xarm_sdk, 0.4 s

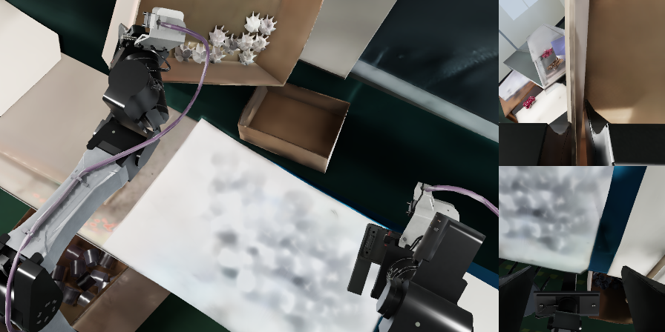R 276 -271 325, 51 -1 -86, 0 -100 1, 87. L 531 272 406, 84 53 13, 51 -69 -52, 6. Camera 68 -115 1050, 40 14 -91, 33 -94 0
right.set_servo_cartesian([275.8, -271.3, 325.4, 179.3, -30.6, 0.5])
right.set_gripper_position(850)
left.set_servo_cartesian([530.6, 272.3, 405.6, -76.4, -57.5, -69.5])
left.set_gripper_position(61)

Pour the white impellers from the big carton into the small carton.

right.set_servo_cartesian([275.9, -271.3, 325.6, 179.3, -30.6, 0.5])
left.set_servo_cartesian([527.8, 274.2, 408.5, -75.5, -58.1, -69.9])
left.set_gripper_position(0)
